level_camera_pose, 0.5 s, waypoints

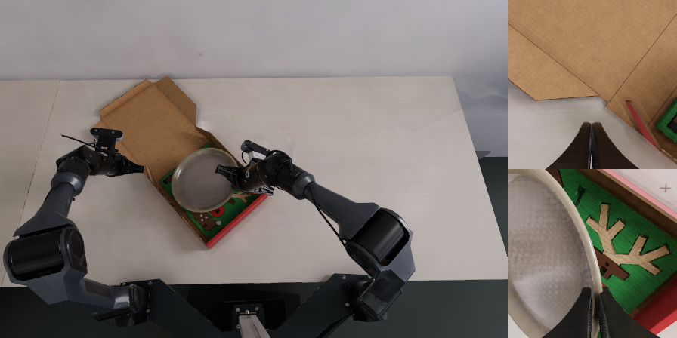R -49 845 288, -43 90 13, 86 44 -24, 5. L -372 860 356, 7 93 36, 98 0 -18, 0. Camera 956, 0 93 37, 100 0 0
R488711322457590513586544476005 L407715339507593536598500482000

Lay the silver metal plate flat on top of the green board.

R488724322459591511587542473003
